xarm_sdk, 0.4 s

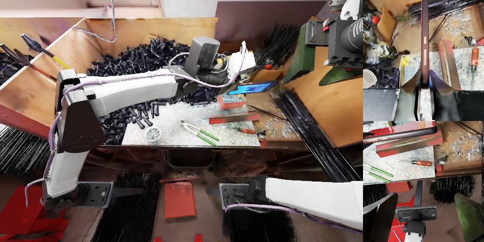R 269 -380 309, 48 -6 -87, -11 -99 1, 87. L 360 -264 201, 13 -97 -22, -94 -6 -33, 11. Camera 20 -63 505, 52 1 -86, 1 -100 -1
right.set_servo_cartesian([268.5, -380.1, 309.3, 179.6, -29.0, -5.9])
right.set_gripper_position(845)
left.set_servo_cartesian([359.9, -264.3, 201.3, -123.9, -66.9, -140.4])
left.set_gripper_position(111)

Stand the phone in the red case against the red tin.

right.set_servo_cartesian([269.4, -380.2, 313.5, 179.6, -30.1, -5.8])
right.set_gripper_position(850)
left.set_servo_cartesian([375.4, -255.2, 144.7, -205.9, -70.6, -60.7])
left.set_gripper_position(0)
